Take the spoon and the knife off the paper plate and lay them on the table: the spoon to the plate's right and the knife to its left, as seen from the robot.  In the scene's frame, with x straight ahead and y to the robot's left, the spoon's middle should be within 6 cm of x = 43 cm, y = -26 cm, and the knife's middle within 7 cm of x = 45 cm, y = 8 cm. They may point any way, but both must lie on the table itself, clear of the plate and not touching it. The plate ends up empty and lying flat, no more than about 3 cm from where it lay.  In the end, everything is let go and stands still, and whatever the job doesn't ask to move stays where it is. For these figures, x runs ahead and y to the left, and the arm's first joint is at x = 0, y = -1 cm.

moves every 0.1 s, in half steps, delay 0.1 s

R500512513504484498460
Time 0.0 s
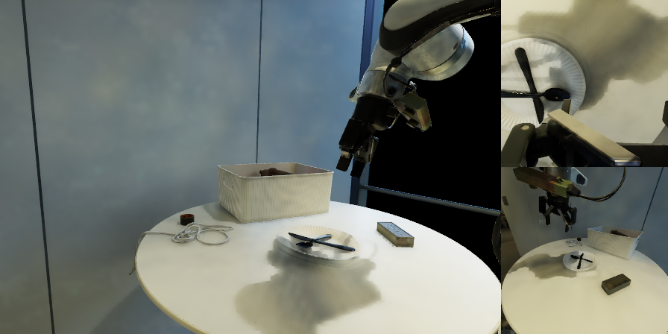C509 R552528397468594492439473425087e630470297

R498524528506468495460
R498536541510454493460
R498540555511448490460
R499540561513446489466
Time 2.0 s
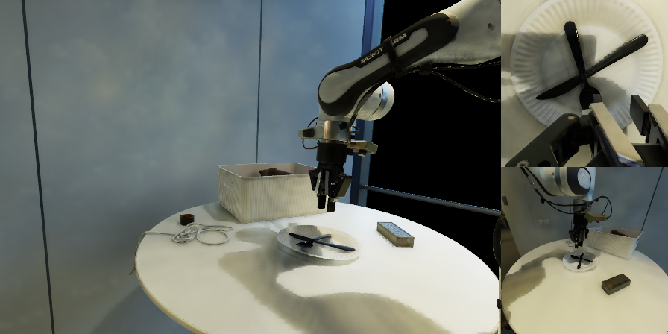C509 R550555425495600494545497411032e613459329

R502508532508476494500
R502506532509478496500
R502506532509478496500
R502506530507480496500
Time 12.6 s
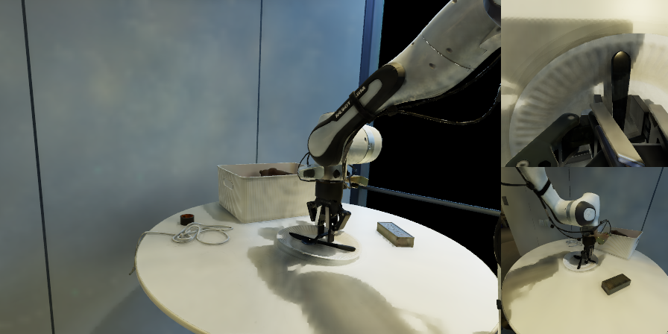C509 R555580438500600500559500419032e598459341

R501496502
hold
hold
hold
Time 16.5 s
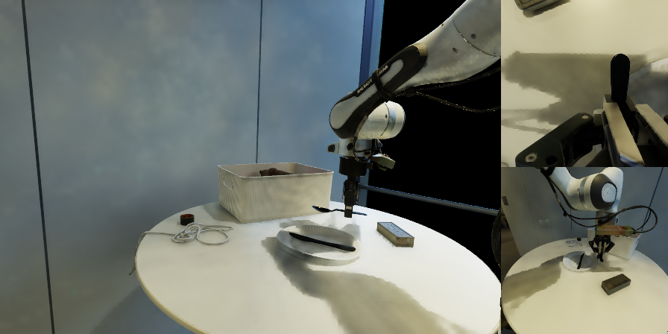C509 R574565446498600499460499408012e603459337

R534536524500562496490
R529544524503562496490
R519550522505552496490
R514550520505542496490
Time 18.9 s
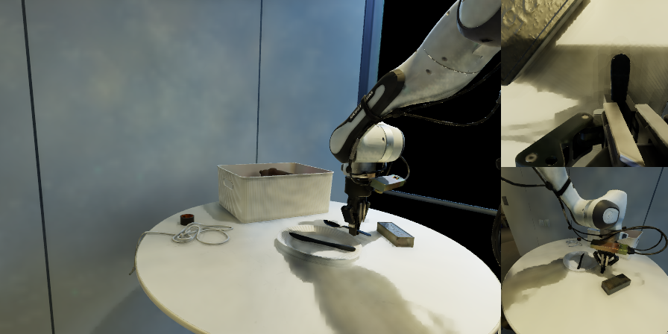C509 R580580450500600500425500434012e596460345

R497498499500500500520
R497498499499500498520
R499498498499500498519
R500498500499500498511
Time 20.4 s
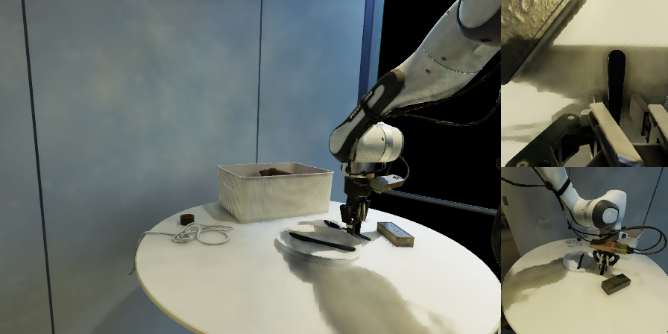C509 R580580450500600500424500435032e596460345

R499444498
R480416481501490502500
R458396460502482504500
R439416439503478505500
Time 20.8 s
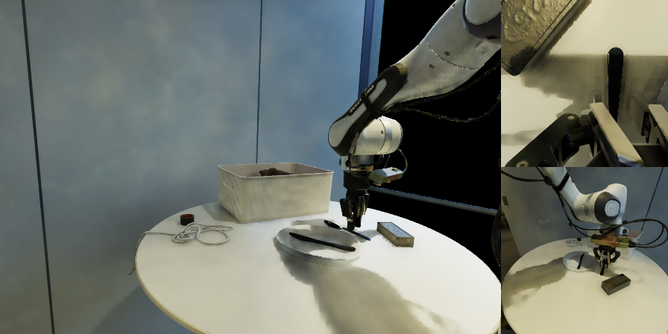C509 R579574450502600499426501433032e597459343

R429444423503480505500
R426474416501480506500
R425496410500480504500
R429506414500480504500
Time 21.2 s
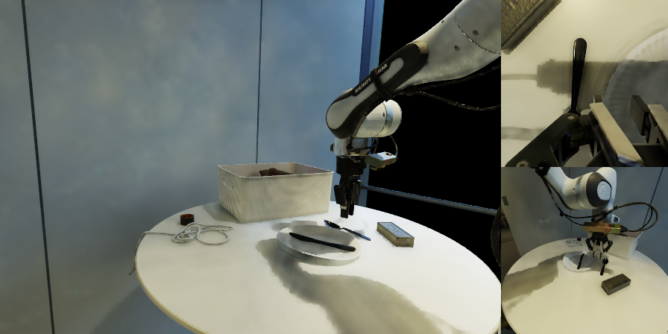C509 R570564442502600500433501426032e604458335

R436508424500484504500
R448506434500486504500
R462504450501490506500
R469504455501492506500
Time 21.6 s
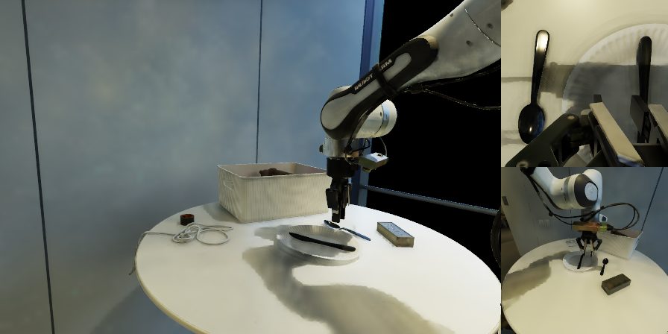C509 R562564434503600500439501421032e606458331

R474504460501492506500
R473504462500492504500
R473504464500492504500
R474504466500494504500
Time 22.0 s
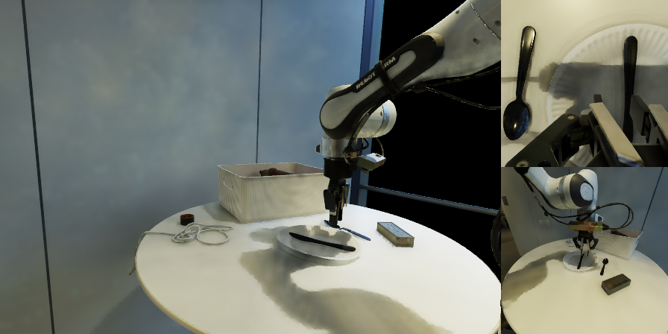C509 R559564430502600500442501419032e608458329

R475506468500494504500
R477506467500494504500
R478504469500494504500
R482504473500496504500
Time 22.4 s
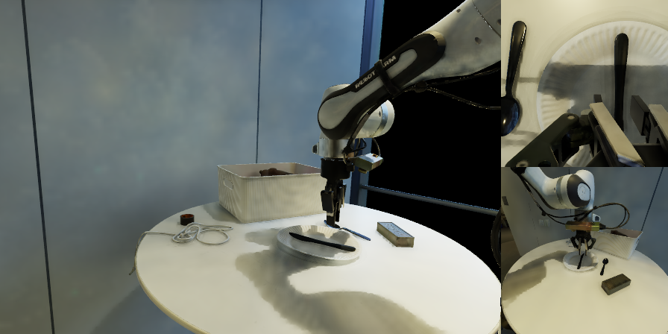C509 R557564428502600500443501418032e608458328

R486504476
R489504478
R492504479
R492504479
R492504479
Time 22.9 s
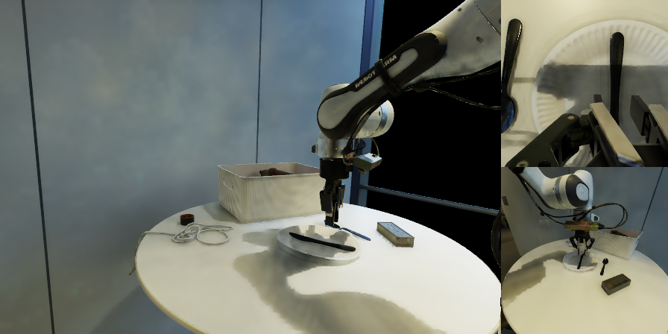C509 R556564427502600500444501417032e608458328

R492504484
R495504489
R498502496
hold
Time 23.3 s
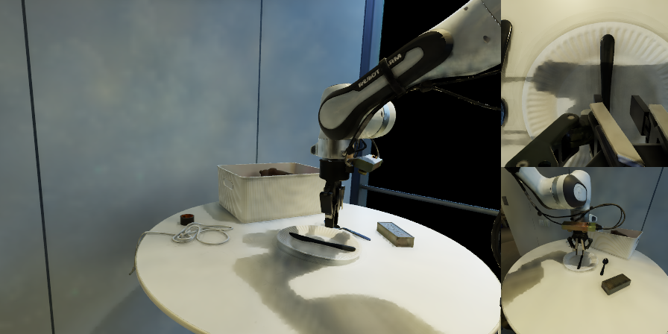C509 R555565424501600499445500417032e610459327

R499502507
R497502508
R496502506
R498502505
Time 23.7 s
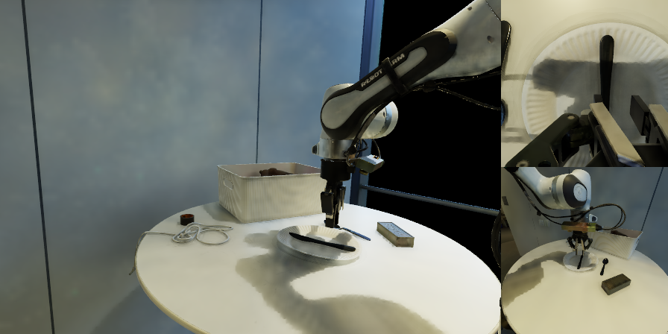C509 R555565424500600500444500417032e611459327

R499502503
R499502503
hold
hold
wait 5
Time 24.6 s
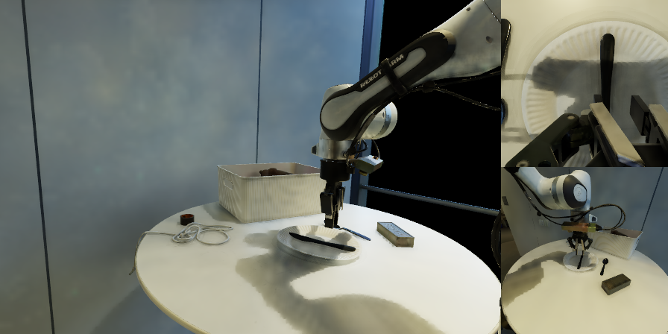C509 R555565425500600500444500417032e611459327

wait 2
R499522503
R498542501
R498546501
R501550497
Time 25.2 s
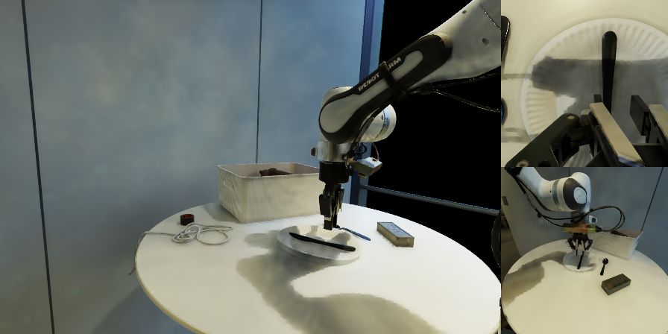C509 R554567425500600500445501417032e610459328

R501546497
R501542497
R502530495
R502524495
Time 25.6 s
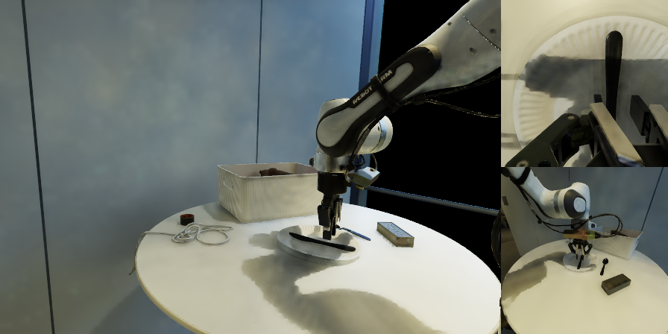C509 R554574426502600501445501417032e607458330

R500520496
R500520496
R499518494
R499518494
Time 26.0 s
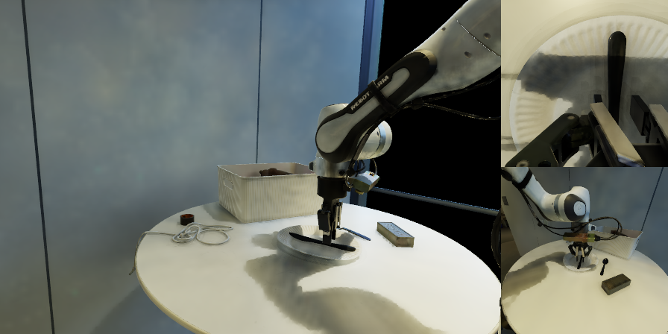C509 R554577426502600501444502417032e605458331

R499520494
R499518494
R499516494
R499512494
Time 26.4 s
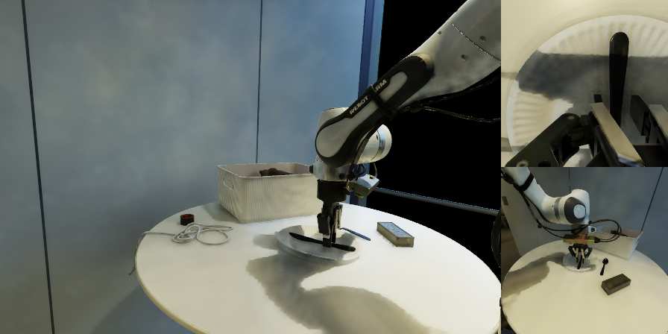C509 R554579426502600501444502417032e604458332

R496508493
R496506493
R496504493
R496504493
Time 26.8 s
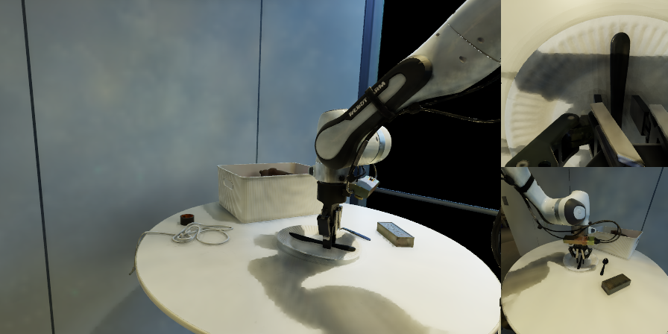C509 R555580426502600501444502417032e604458333

R497502495
R498500496
hold
hold
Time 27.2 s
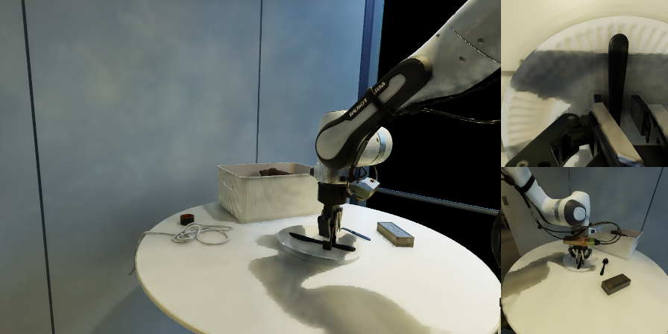C509 R554580425501600500444500417032e604458333

hold
hold
R499498498500502500468
R499496498500502500468
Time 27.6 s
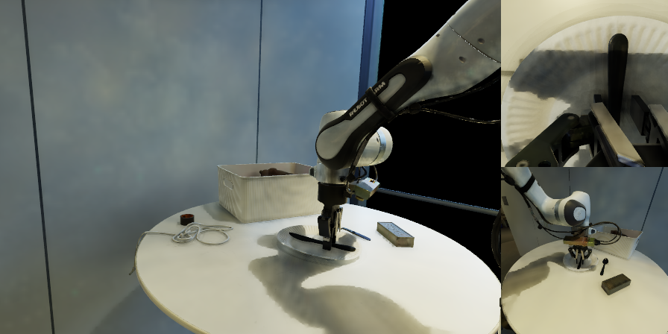C509 R554580425500600500445500417030e604458333

R499496498500502500471
R499496498500502500480
R499498498500502500486
R499498498500502500486
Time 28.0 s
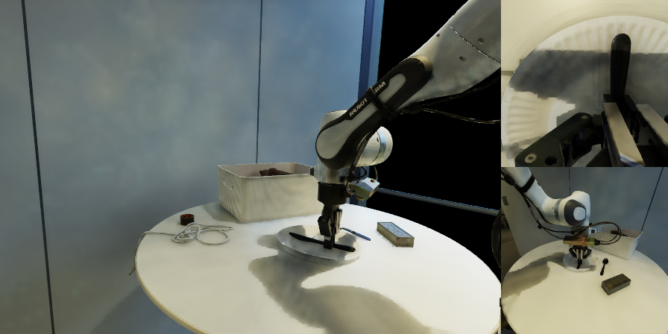C509 R554580425500600500444500417013e604458333

R499480498500502500486
R499462498
R491434491
R483412484
R463418469
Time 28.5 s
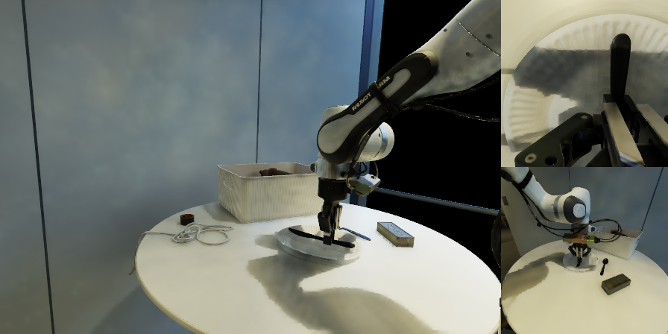C509 R553576425499600500444499417013e607458331

R447436455
R438456446
R431476440499502494490
R430490439497502495490
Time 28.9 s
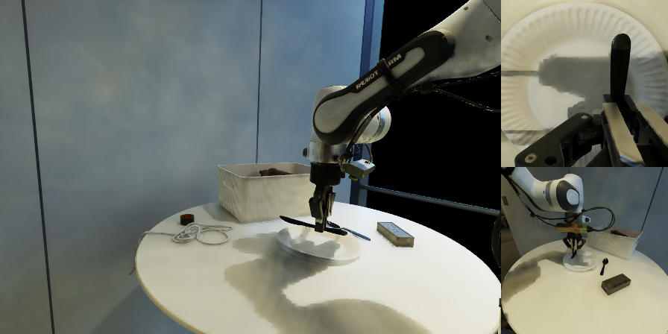C509 R545566419498600501445500417013e610459326

R430498439497502495490
R453502454497502495490
R453502454497504495490
R449504451497504495490
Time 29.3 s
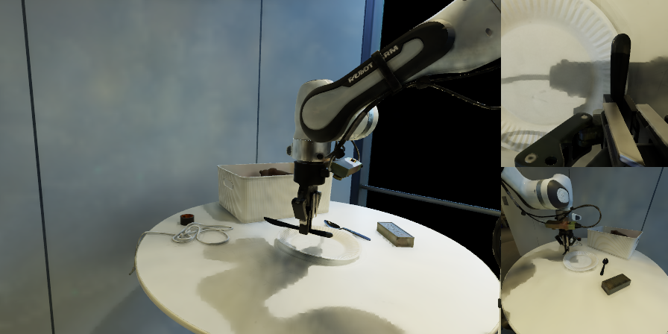C509 R534565411498600501445500416013e610459325

R439504443497504495490
R454504456497502495490
R451508455497502495490
R447510455497504495490
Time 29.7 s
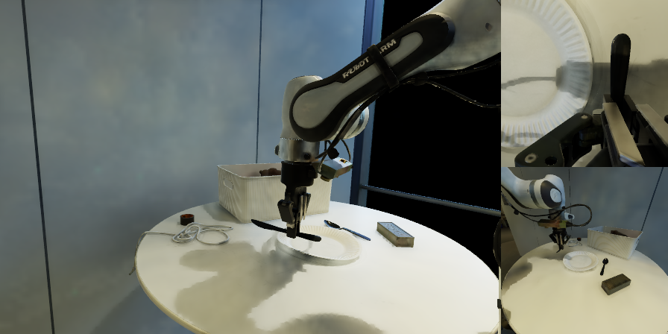C509 R525564403498600501445500416013e609458325

R434512448497504495490
R448512461497502495490
R448530467499502494490
R453542476499504494490
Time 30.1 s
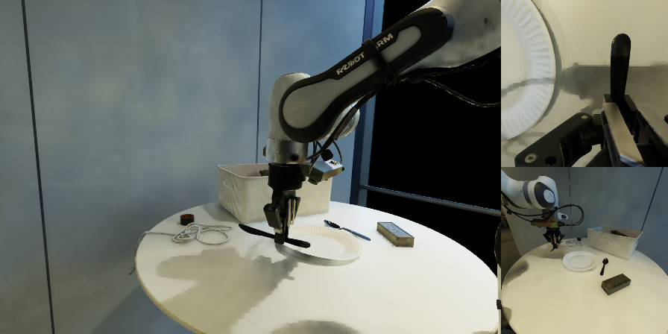C509 R517565395498600500445499416013e607458325

R455546482500504496490
R463554489
R475554494
R484552499
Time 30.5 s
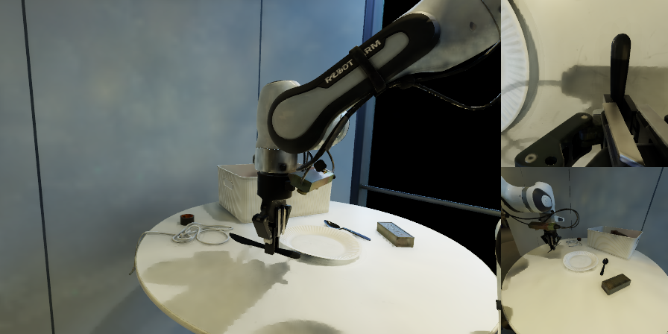C509 R512570392499600500445499417013e603458327

R491542500
R494536501
R494532501
R494530501
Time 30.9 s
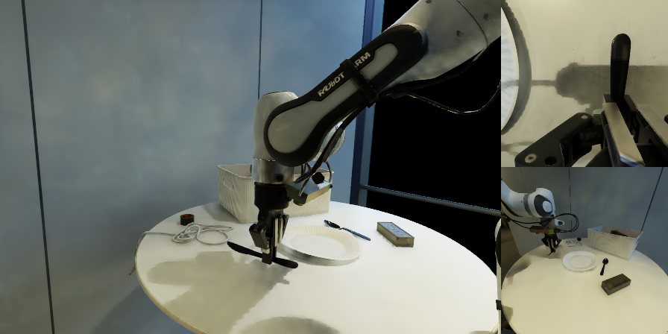C509 R511574392499600500445500417013e599458329

R494528501
R494528501
R496528500
R496528502
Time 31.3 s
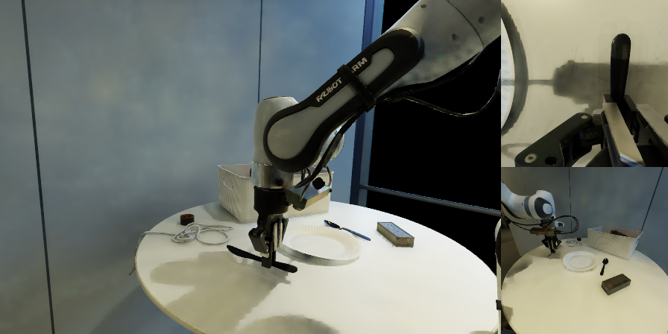C509 R511577392499600500445500417013e598458329

R496526502
R496522502
R496518502
R496516502
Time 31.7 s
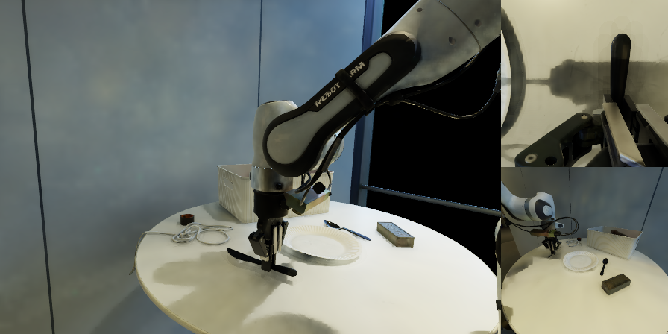C509 R511578392499600500445500417013e597458330

R496514502
R496512502
R496508502
R496504502
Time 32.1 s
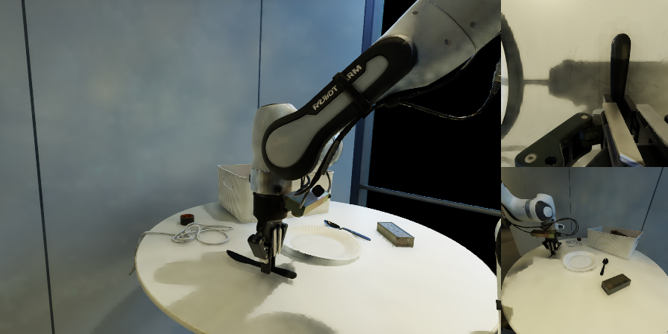C509 R511580392500600500444500417013e596458330

hold
R499496503
R500496504
R500496504
R500496504
R501496502
